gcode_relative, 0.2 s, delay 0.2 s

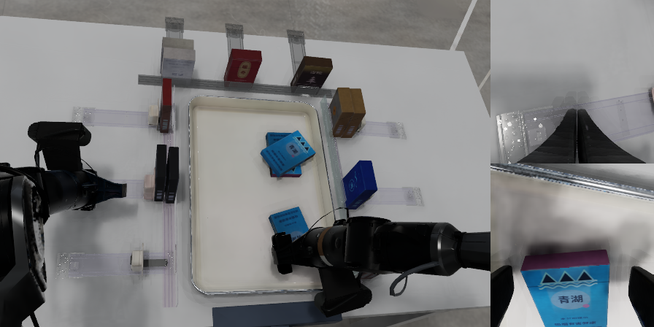R 195 -64 21, 27 5 -96, -19 98 0, 82. L 310 266 17, 45 -31 -84, -16 -95 27, 0. Camera -8 199 719, 45 -23 -87, -9 -97 21

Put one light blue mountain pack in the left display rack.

T1 G91 G1 X-0.4 Y0.6 Z-0.3 A-0.1 B0.0 C0.1 S72.8
T2 G91 G1 X0.0 Y0.0 Z-0.6 A-0.2 B0.0 C0.2 S0.0
